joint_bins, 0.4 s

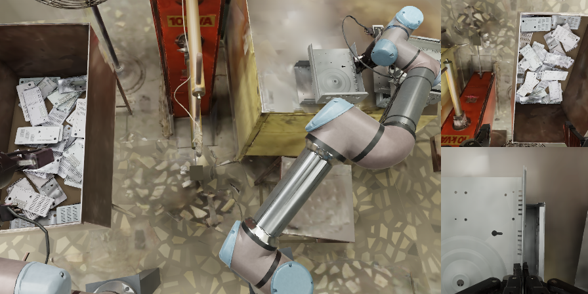R joints 45 -26 38 -102 -90 142, 705 -769 130, 0 0 -100, -11 -99 0, 3. L joints 71 -127 111 -102 -81 -15, 373 308 538, 48 0 -88, 1 100 1, 88. Camera 145 -9 1165, 29 -13 -95, -16 -98 9

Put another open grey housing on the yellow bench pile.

128 129 130 125 128 128 0 128 128 128 128 128 128 255
